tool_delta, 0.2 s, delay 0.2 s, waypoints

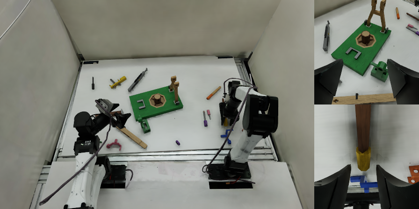R 363 938 455, 0 100 -3, 99 0 -10, 43. L -185 731 429, 66 8 75, 75 -2 -66, 78. Camera 964, -2 85 53, 100 3 0

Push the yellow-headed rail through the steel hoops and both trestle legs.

R502501508500501501499 L502499501499500501501
